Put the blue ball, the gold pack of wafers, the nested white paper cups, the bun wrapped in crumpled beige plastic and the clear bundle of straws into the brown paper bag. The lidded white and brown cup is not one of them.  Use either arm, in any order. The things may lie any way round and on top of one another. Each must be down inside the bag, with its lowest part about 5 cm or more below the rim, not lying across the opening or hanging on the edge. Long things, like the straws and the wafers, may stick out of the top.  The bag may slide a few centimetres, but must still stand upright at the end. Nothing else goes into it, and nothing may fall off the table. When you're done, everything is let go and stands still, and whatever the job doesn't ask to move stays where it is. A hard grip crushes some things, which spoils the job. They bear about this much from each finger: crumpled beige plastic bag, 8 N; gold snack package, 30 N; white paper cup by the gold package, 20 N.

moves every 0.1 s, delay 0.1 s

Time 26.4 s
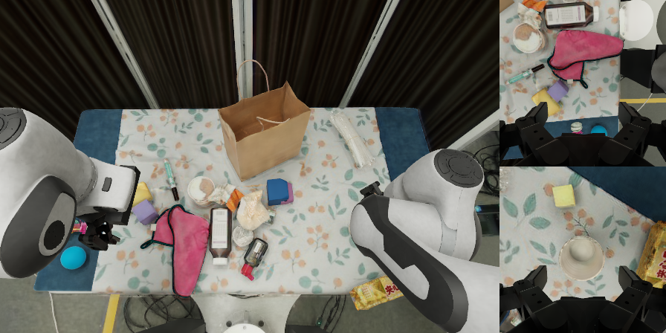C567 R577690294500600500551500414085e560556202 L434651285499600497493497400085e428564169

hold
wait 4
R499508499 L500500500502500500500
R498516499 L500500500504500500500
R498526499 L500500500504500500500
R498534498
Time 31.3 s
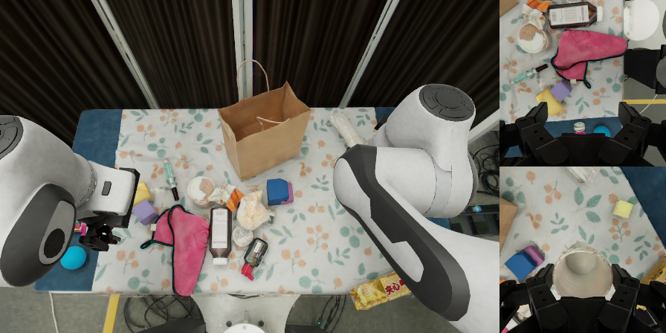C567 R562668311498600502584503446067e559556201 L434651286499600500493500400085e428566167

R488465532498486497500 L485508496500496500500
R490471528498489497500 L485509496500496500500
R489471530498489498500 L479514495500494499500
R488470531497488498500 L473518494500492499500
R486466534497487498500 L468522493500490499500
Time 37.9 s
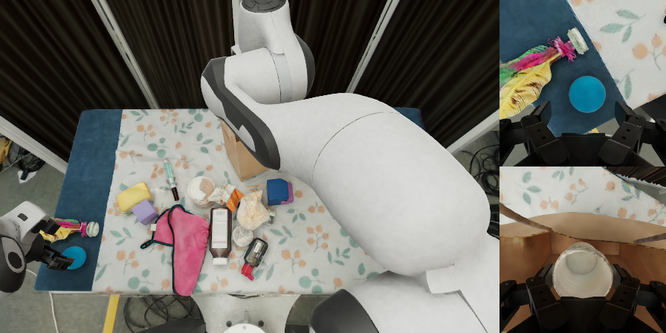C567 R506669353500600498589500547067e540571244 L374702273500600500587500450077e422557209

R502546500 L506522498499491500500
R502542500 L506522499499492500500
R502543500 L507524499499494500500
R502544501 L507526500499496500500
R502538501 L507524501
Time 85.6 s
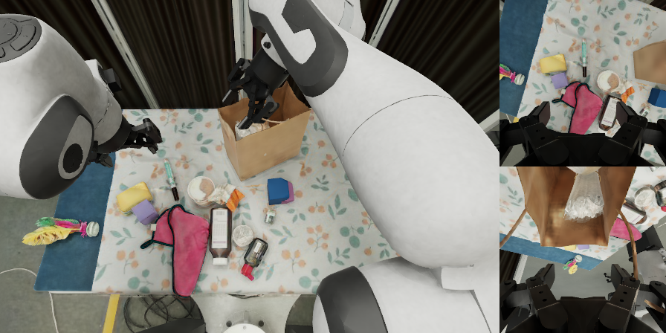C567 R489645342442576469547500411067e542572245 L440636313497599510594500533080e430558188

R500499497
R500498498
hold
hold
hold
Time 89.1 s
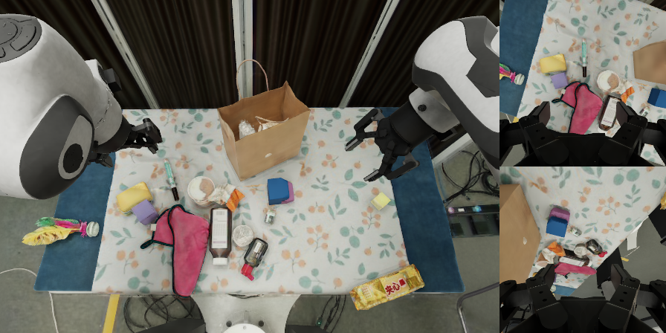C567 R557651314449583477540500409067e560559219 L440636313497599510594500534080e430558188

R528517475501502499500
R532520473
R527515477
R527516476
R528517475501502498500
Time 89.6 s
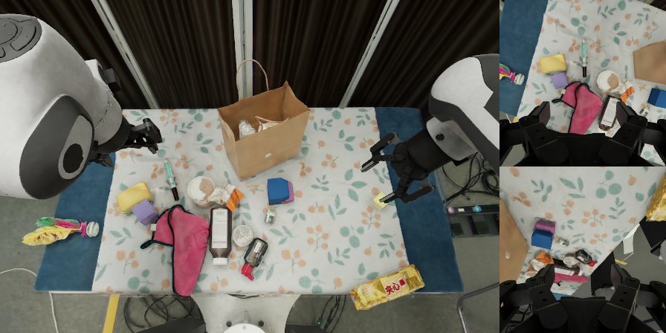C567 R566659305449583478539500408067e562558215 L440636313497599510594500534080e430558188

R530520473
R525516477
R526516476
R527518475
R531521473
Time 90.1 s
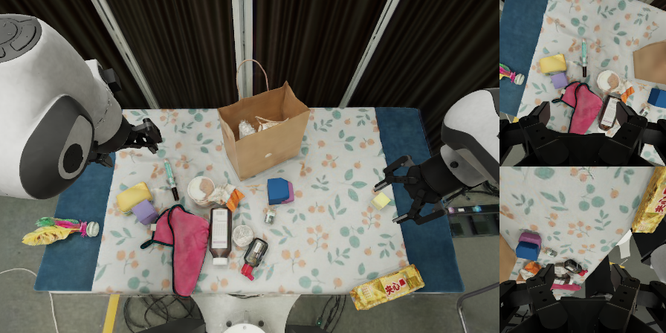C567 R575667296450584479539500408067e564558212 L440636313497599510594500534080e430558188

R526517478500502499500
R526518476500502498507
R527519476500502498507
R529522473501502498506
R525517478
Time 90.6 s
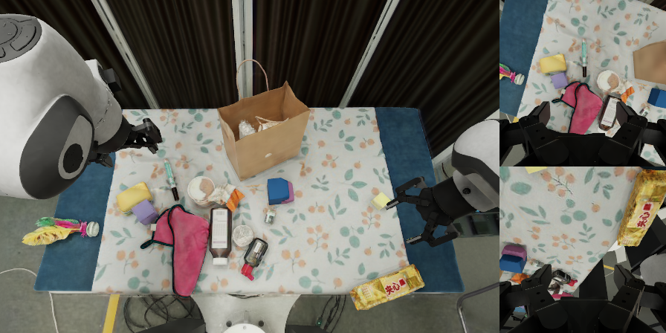C567 R583676286451585480538500408074e565558211 L440636313497599510594500534080e430558188

R526518476
R527520475
R530523473
R527520478499502498500
R528523477499502498500
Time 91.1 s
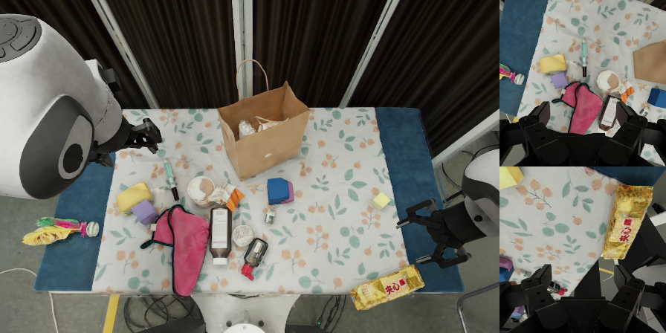C567 R591684277451585482537502407074e567558210 L440636313497599510594500534080e430558188

R529527476498502498500
R531530474498502498500
R528527477497501498500
R526526479497501498500
R524523482497501498500
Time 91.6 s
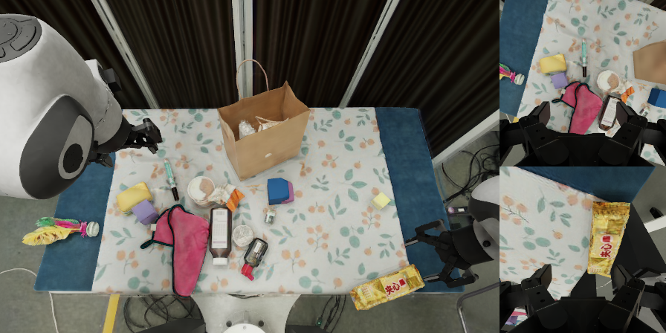C567 R597692268451586483536502407074e568558212 L440636313497599510594500534080e430558188

R522521484498501498500
R521518486
R519515488
R516513491498502499500
R514512494498503499500
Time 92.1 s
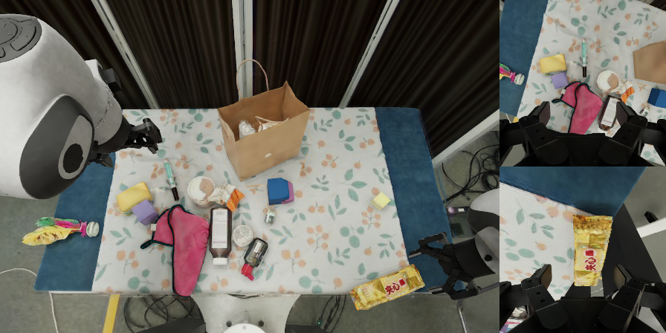C567 R602699262453586482537501407074e569559216 L440636313497599510594500534080e430558188

R513512495499503499500
R512512496499503500500
R512512496499503500500
R511511498499503500500
R510508500499504500500
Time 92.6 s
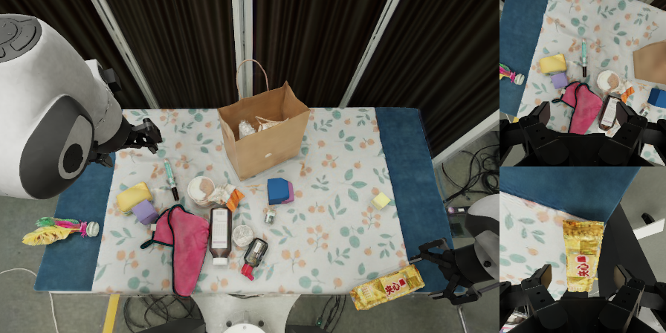C567 R603702260453587481537500407074e570560218 L440636313497599510594500534080e430558188

R509506502500504500500
R509504503500504500500
R509503504500504501500
R508503504500504501500
R508503503500503501500
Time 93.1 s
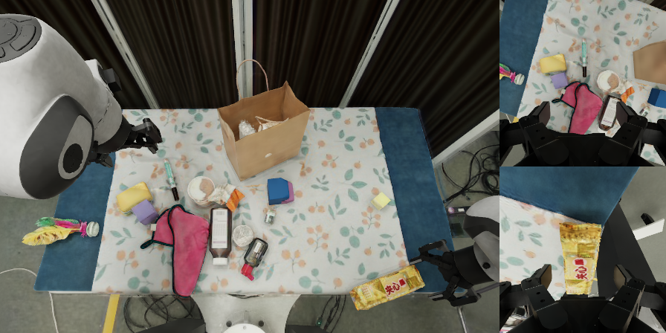C567 R603703259453587482536500407074e570560219 L440636313497599510594500534080e430558188

R508502503
R506501502
R503500502
hold
R497498501
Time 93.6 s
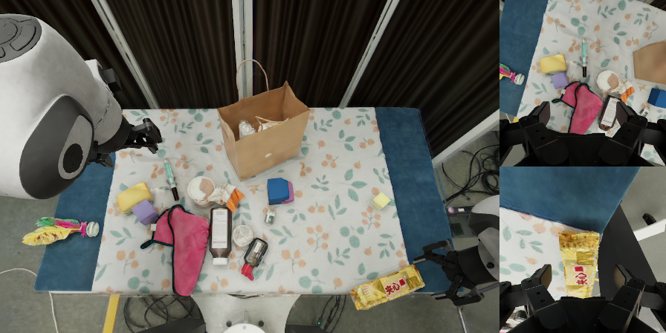C567 R606704260453587483534500406074e571561222 L440636313497599510594500534080e430558188

R496497500
R496497500
R497498501
R498498501
R498498501
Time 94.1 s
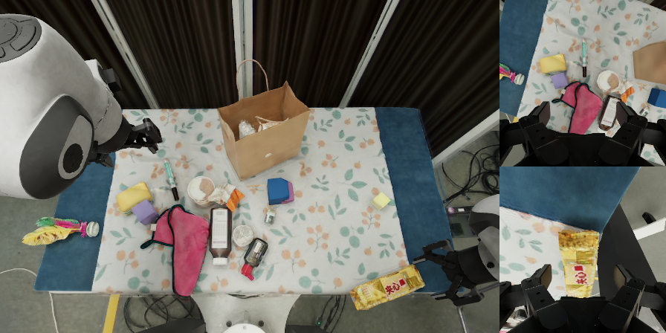C567 R606704260453586482534500406074e571561222 L440636313497599510594500534080e430558188

R498498501
R498498501
R498498501
R495506501
R491514501
R487524499
R485533495
R487538491499500497500
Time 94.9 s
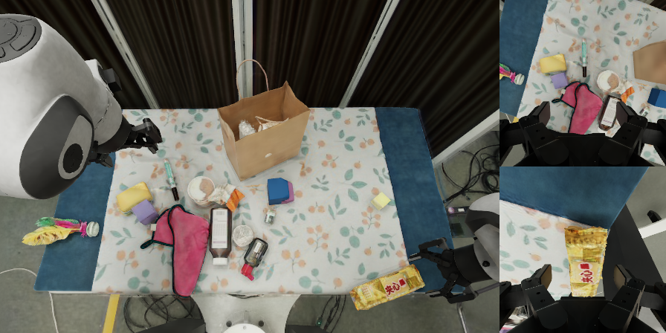C567 R603705261451586485534502406074e571561224 L440636313497599510594500534080e430558188

R489538489498500497500
R493533489497499497500
R495528491498499497500
R499520494498499497500
R501515495499500497500
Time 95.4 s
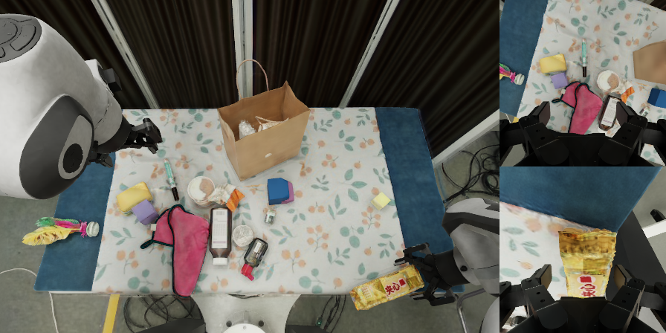C567 R598715259451585484534502406074e570564230 L440636313497599510594500534080e430558188

R503511496499500497477
R504509496500500497477
R504508496500500497478
R503508496499500497493
R503508496
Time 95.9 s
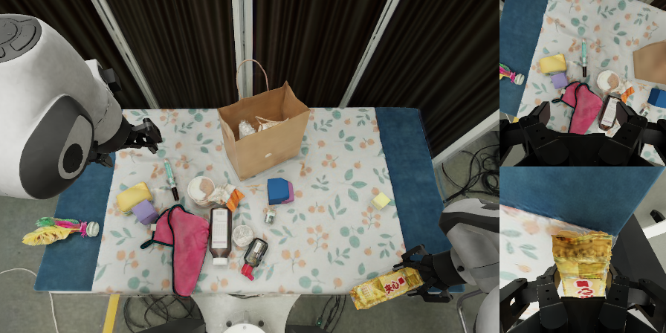C567 R597716259451586484534501406051e570564231 L440636313497599510594500534080e430558188

R503508496
R503508496
R503508496
R503508496
R503508496
R503508496
R503500496
R503493496
R501477497499499497500
R500461498500499496500
R492440507501499495500
R481424516503500495500
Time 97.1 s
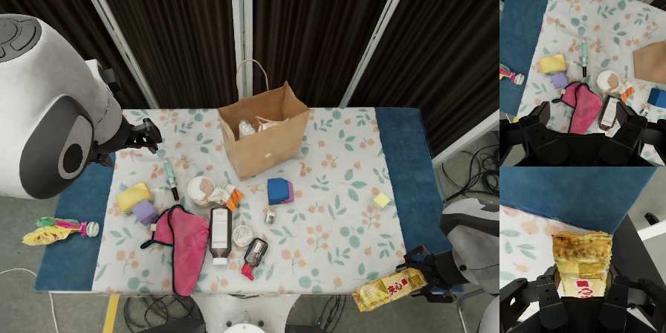C567 R599713259454587481536499407051e570563227 L440636313497599510594500534080e430558188

R469417527505500494500
R472435520505500495500
R470439521504500494500
R469445522503500491500
R468444529501500488500
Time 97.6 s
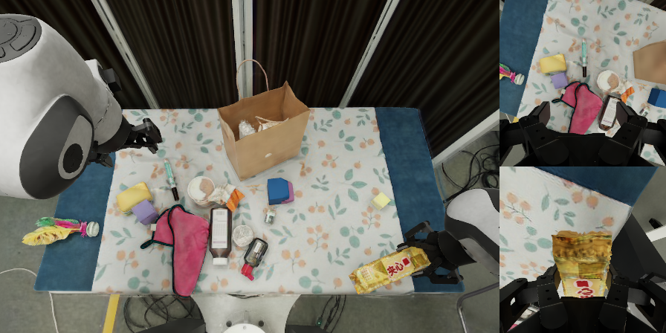C567 R591691270461591487537503407051e567557201 L440636313497599510594500534080e430558188

R467442537502499486500
R467441540502499484500
R471440543503500483500
R475441544503501482500
R479442546503501481500
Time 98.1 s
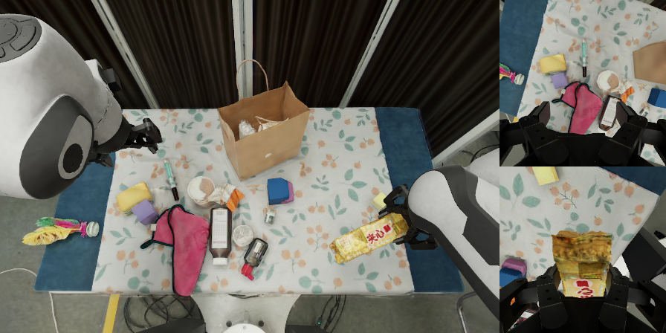C567 R576673288475597493539504408051e563557189 L440636313497599510594500534080e430558188

R481443547503501480500
R484444549504501480500
R485444551504502479500
R488446554504503478500
R489447557504503477500
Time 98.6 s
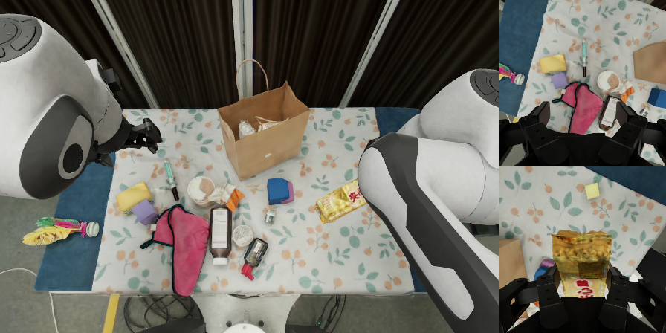C567 R564654307495600503542505409051e559557191 L440636313497599510594500534080e430558188

R490448559504503477500
R491448561505503477500
R491447562506504476500
R491445563507504476500
R487445563507505476500
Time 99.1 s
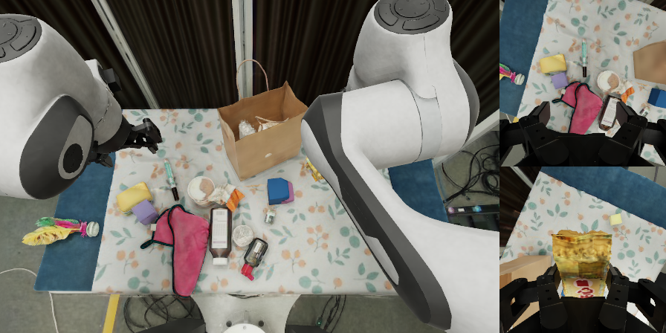C567 R554637328519597513545503411051e555556202 L440636313497599510594500534080e430558188

R485445563508505476500
R483452555507505479500
R483459548507505482500
R485464542506505484500
R495469531505506487500
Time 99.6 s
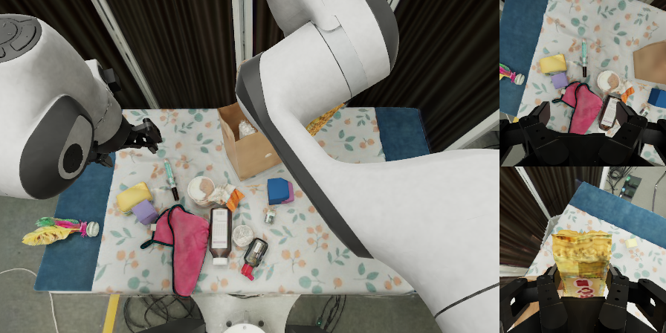C567 R541625347538590521548501412051e550559218 L440636313497599510594500534080e430558188

R491473526505506488500
R488475523506506489500
R485476521506506490500
R486477518506506491500
R490479515505506492500
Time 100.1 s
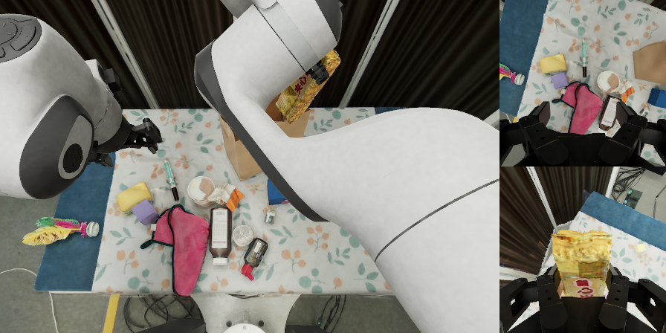C567 R530622355544586524549499413051e545562228 L440636313497599510594500534080e430558188

R496480513505506493500
R502481511505506493500
R505481509505507493500
R508480507505507494500
R508480506505507494500
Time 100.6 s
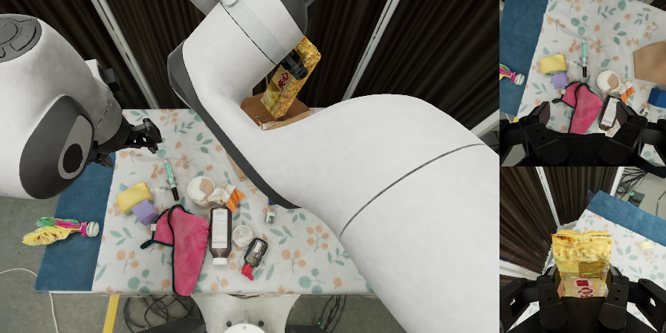C567 R522623358545585525550499413051e542564233 L440636313497599510594500534080e430558188

R508480506505506494500
R508480506505506494500
R509480506505507494500
R512479505505507494500
R515479505505507494500
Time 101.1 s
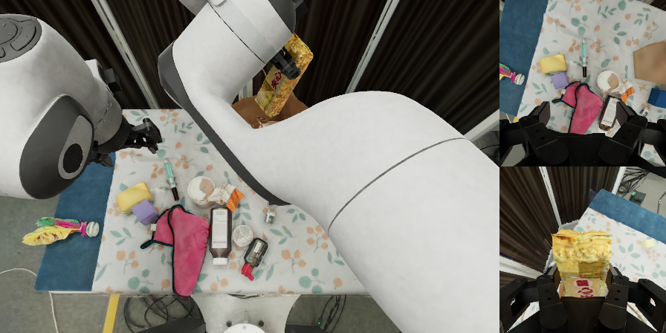C567 R518623359545585525550499414051e541565234 L440636313497599510594500534080e430558188

R517479504505507494500
R518479504505507494500
R518479503505507494500
R514481503504506495500
R509487502502504497500
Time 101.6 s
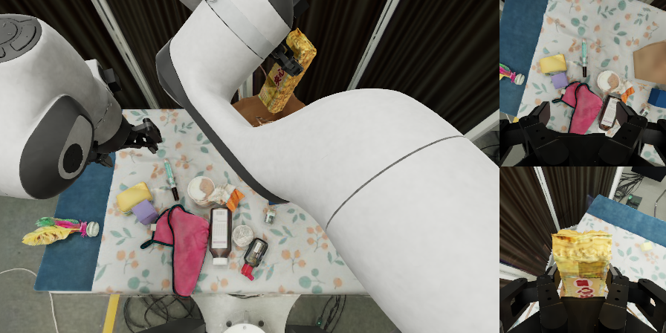C567 R520620360549583526547500412051e541566235 L440636313497599510594500534080e430558188

R504494501
R501500501
R500503501
R499503500
R500502500
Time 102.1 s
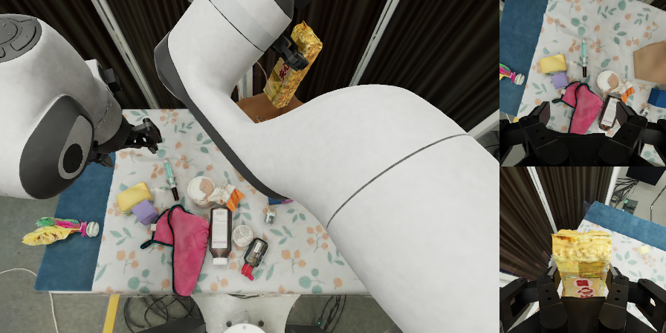C567 R522618360552582525544500410051e541566235 L440636313497599510594500534080e430558188

hold
hold
hold
hold
hold
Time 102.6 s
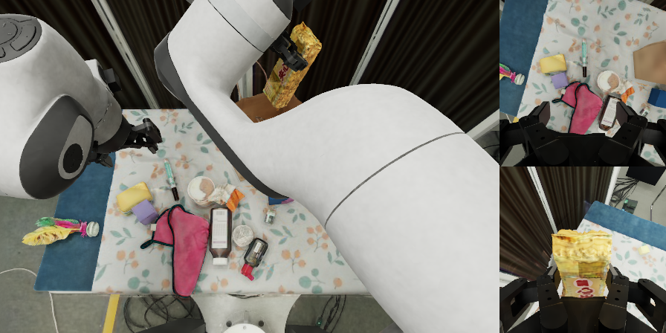C567 R522618360552582525544500410051e541566236 L440636313497599510594500534080e430558188

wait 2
R500507499
R499515498
R499528498
R498540498
R498549500
R499554501
R501543501
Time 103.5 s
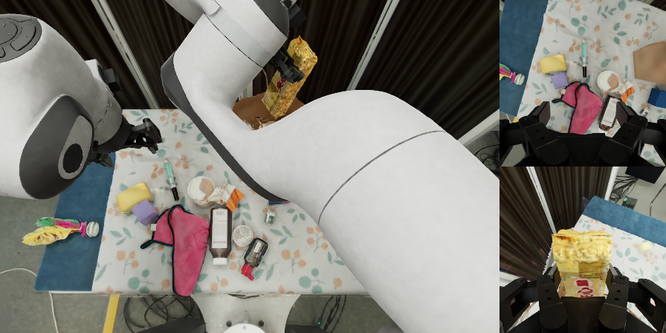C567 R521628359552582524544499410051e540566236 L440636313497599510594500534080e430558188

R502543501
R503543502
R503534502
R503535501
R503534501
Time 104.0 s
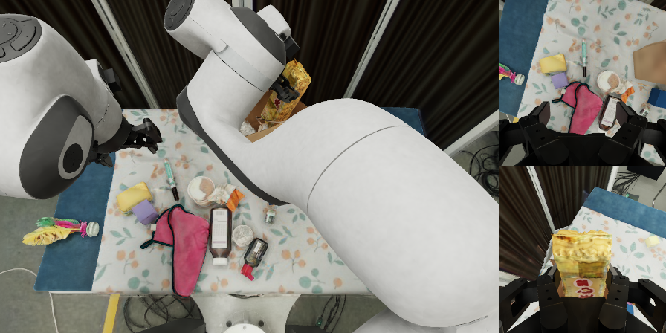C567 R521643359552582524544498410051e540568238 L440636313497599510594500534080e430558188

R502530501
R502526501
R502517501
R502510502
R503505502502499501515
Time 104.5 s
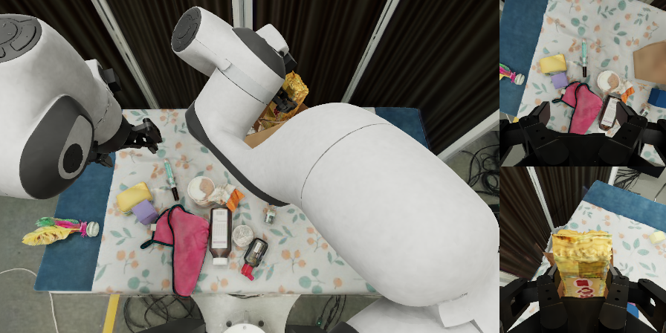C567 R521651359552582524545498410051e540569240 L440636313497599510594500534080e430558188

R503503502502499501515
R503504502502499501514
R502504501
R502504499
R502503498
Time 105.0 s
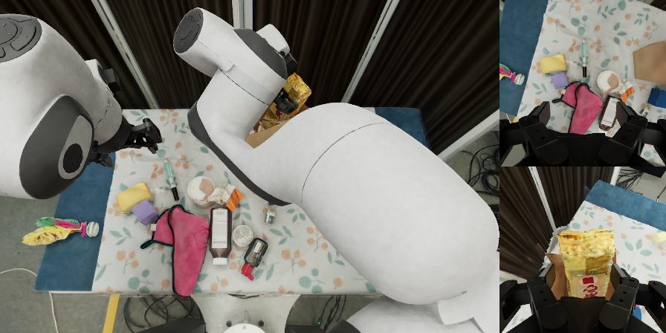C567 R521652360552582525545499411066e540569240 L440636313497599510594500534080e430558188

R501501497
R500499497
R500498497
R500498498
hold
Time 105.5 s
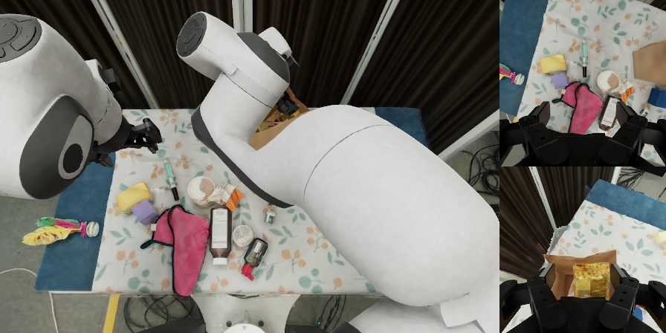C567 R522653360551582526545500411066e540568240 L440636313497599510594500534080e430558188

R495493498
R491487497
R486474494
R483462491
R481447489
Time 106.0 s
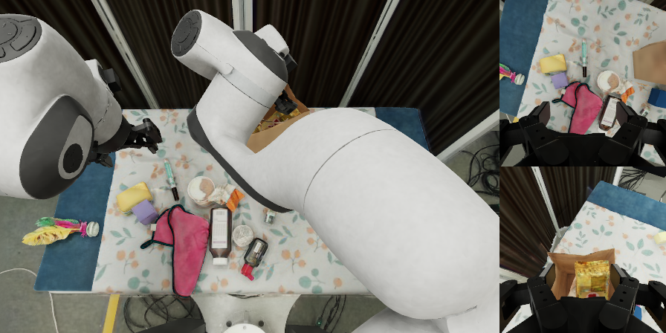C567 R520649359551581528546501411066e540567237 L440636313497599510594500534080e430558188

R479438489
R480439490497501501500
R482444491495500502500
R487466494494500502500
R491485496493500502500
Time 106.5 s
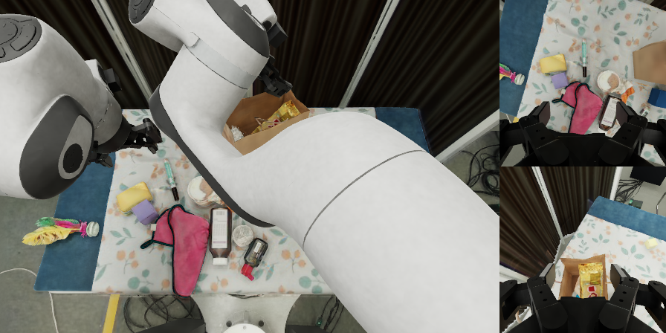C567 R514626356553579531545504411066e539565232 L440636313497599510594500534080e430558188

R494501498493499502500
R494508498493499503500
R494508498493499503500
R494508498493499503500
R495506500494499502500
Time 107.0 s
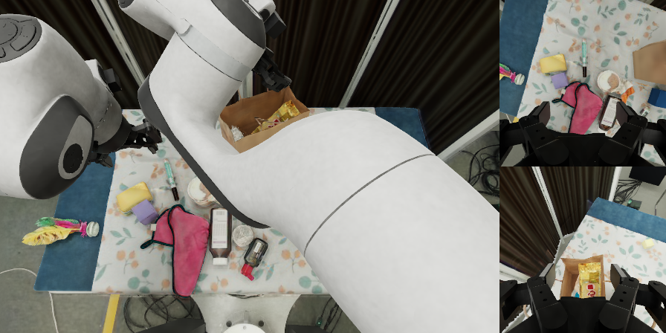C567 R514623355553580529545503411066e539565232 L440636313497599510594500534080e430558188

R497503502496500501500
R498501503
R499500503
R499499502
hold
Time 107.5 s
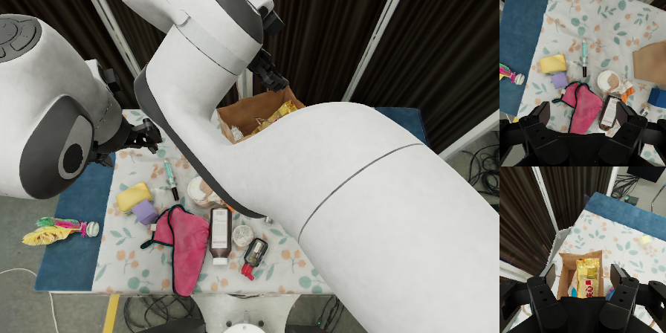C567 R513625355552582526545500411066e538566234 L440636313497599510594500534080e430558188

R500499499
R501499498
R501499498
R501500498
R501499498
R501499498
R501500498
R501500498
R501500498
R501500498
R501500498
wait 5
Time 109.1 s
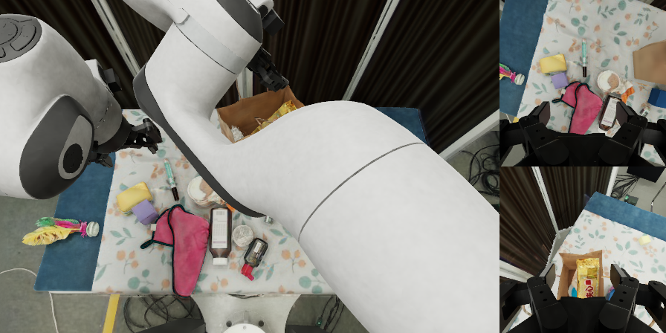C567 R512625355552582526545499411066e538566234 L440636313497599510594500534080e430558188

hold
hold
hold
hold
hold
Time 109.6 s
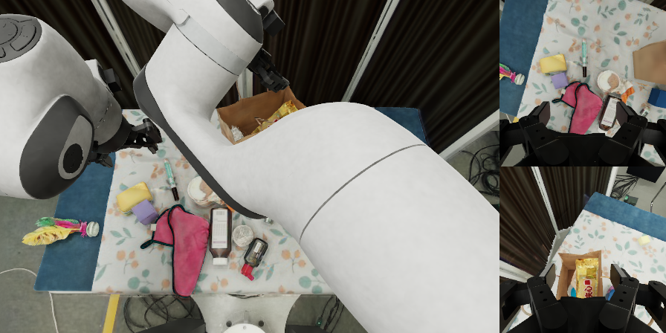C567 R513624355552582526545499411066e538566234 L440636313497599510594500534080e430558188

done
